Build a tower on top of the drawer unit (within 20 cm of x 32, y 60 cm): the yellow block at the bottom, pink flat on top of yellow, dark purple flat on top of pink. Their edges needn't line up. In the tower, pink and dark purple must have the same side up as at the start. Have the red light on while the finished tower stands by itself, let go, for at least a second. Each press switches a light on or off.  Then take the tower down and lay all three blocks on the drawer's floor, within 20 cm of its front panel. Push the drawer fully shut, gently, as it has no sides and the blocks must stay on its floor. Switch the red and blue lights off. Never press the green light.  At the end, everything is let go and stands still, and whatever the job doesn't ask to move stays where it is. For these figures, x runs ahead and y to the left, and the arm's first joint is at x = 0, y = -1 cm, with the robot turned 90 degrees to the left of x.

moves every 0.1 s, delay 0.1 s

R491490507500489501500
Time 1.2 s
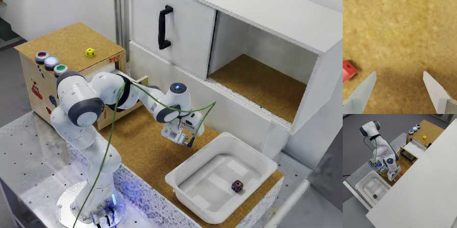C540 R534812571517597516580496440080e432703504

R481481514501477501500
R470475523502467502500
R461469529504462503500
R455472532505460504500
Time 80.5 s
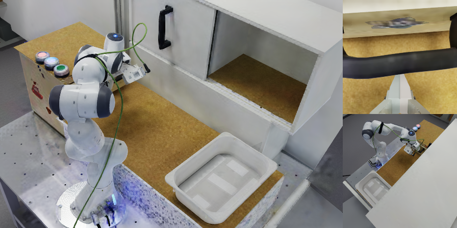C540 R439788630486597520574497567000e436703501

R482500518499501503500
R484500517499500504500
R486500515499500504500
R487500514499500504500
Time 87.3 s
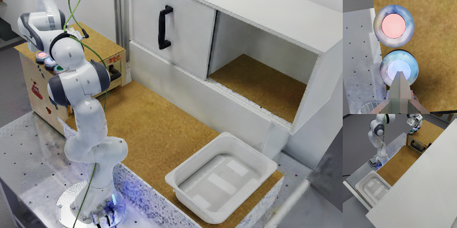C540 R371754636490599511575500566000e430701523

R497509502
R498509502
R498509501
R498509501
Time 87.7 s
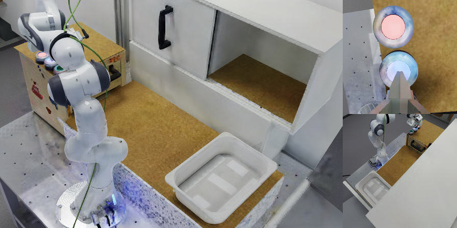C540 R371754637490599511575500566000e430701522

R498509501
R498509500
R498508500
R498508500
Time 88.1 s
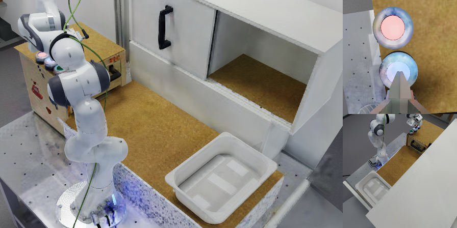C540 R371754637490599512575500566000e430701522

R498508500
R498509500
R498509500
R498508500
R498493500
R498478500
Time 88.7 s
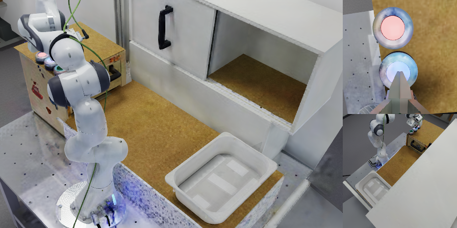C540 R371754637490599513575499566000e430701522

R485467511
R474457521
R463465532
R458480541
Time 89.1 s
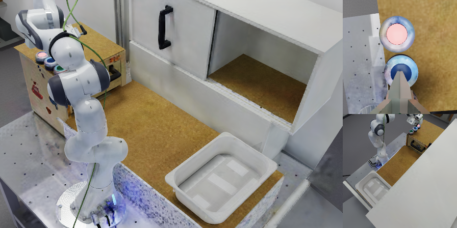C540 R367747638488598514574499567000e430702525

R463498539
R471510533497501500500
R482508522
R490500513
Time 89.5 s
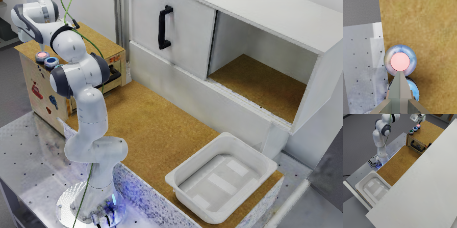C540 R358748647488598513573501568000e428704538

R495492508
R497489505501503499500
R497489504501503499500
R498493502
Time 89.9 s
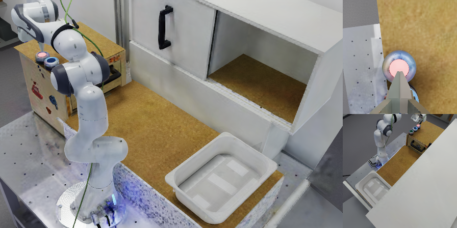C540 R357748649487598513574501567000e428705542

R498497502
R500500503
R501502503
R501502502
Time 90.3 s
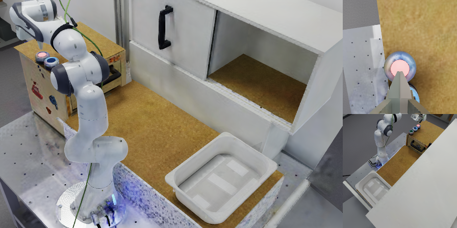C540 R356746650488598513575500566000e427705543

hold
hold
R501499498
R501499498
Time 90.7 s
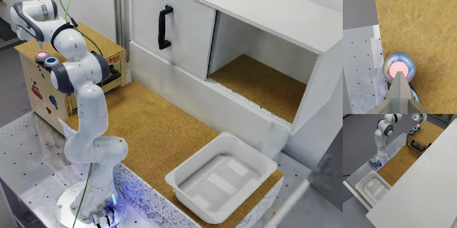C540 R356747650488599512575501566000e427705544

R501499498
R502499498
R502499498
R502507498
R502515498
R501519498
R501521498
R500519499
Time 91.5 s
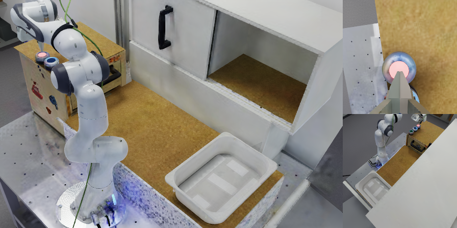C540 R356750650489599511575501566000e427705544

R500517499
R501515499
R501514499
R501510499
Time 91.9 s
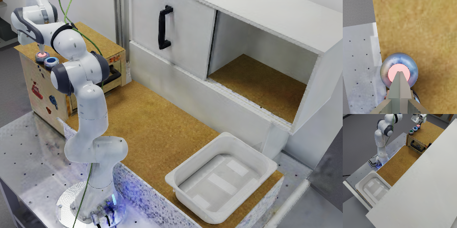C540 R356754650489599511575501566000e427705543

R501509499
R501509499
R501509499
R501509498
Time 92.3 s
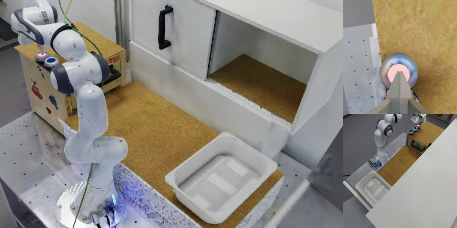C540 R356754650489599512575500566000e427705542

R501509498
R501509498
R501509498
R501509498
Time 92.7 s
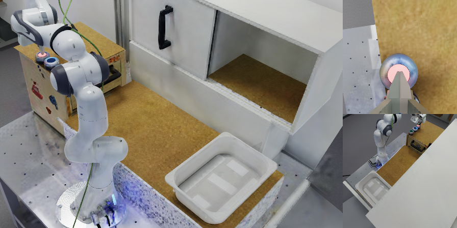C540 R356754650489598514575499566000e428704541

R501509498
R501509498
R501509498
R501509498
R501493498
R502476498
R508457495
R514440493
